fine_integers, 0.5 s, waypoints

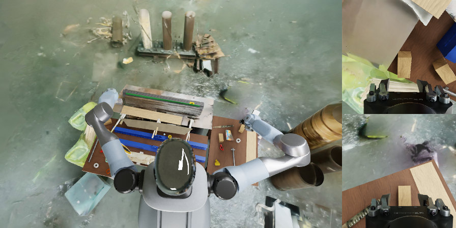R 497 -533 508, 34 -19 -92, -50 -87 -1, 57. L 528 573 504, -14 42 -90, -95 -32 0, 57. Camera -101 0 1794, 46 3 -88, 4 -100 -2
49700,-53339,50826,28839,-7742,5945,5655,52777,57330,50369,-22995,16448,5287,5666

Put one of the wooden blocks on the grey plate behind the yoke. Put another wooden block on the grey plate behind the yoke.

51492,-54870,45661,28803,-7555,5865,5654,51841,59714,45303,-23048,16452,5271,5556
